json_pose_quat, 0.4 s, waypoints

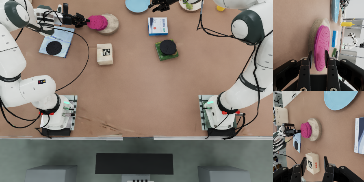R 584 -88 243, 1 77 -64, -1 -64 -77, 43. L 634 377 54, 12 -92 -37, 4 -37 93, 30. Camera -230 13 1121, 29 0 -96, 0 -100 0
{"right": {"position": [0.584, -0.088, 0.243], "rotation": [0.423, -0.906, 0.007, -0.004], "gripper": 0.043}, "left": {"position": [0.634, 0.377, 0.054], "rotation": [0.559, 0.827, 0.052, 0.037], "gripper": 0.030}}

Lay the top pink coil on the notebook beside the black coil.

{"right": {"rotation": [0.423, -0.906, 0.004, -0.004], "gripper": 0.044}, "left": {"position": [0.634, 0.377, 0.055], "rotation": [0.559, 0.827, 0.051, 0.034], "gripper": 0.000}}
